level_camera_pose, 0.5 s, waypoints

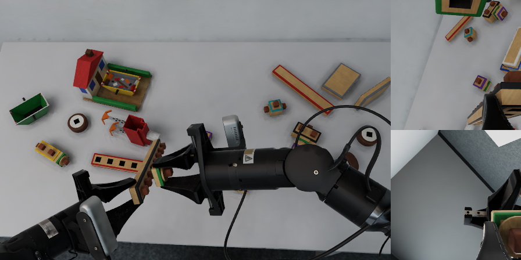R -76 520 166, -93 36 9, 20 70 -69, 30. L -143 588 151, 70 44 57, 20 64 -74, 31. Camera 849, -5 91 41, 100 6 0
R481630292407536509520570431030 L464647288570544557520564426031

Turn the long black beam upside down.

R482632293408537511521571432000 L464645288570541558521566428000
